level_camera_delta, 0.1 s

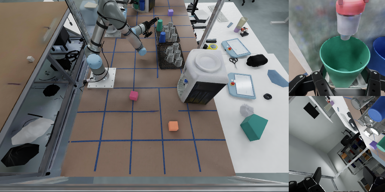R 104 715 1234, 74 2 67, -47 73 50, 87. L -135 906 1993, 49 53 69, 81 0 -58, 71. Camera 1004, -2 88 48, 100 2 0

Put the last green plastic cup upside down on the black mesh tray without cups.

R499497497514491518501 L490493482500500500461
